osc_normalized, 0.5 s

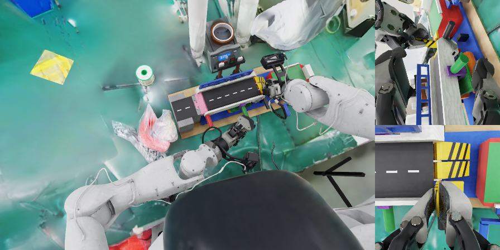R 456 -336 142, 49 14 -86, 7 -99 -12, 4. L 329 -220 158, 36 -89 -28, -31 17 -94, 69. Camera 193 25 1044, 21 -5 -98, -25 -97 0

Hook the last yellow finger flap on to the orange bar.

[0.001, 0.005, -0.039, 0.000, 0.000, 0.000, 1.00, 0.000, 0.000, 0.000, 0.000, 0.000, 0.000, -0.16]
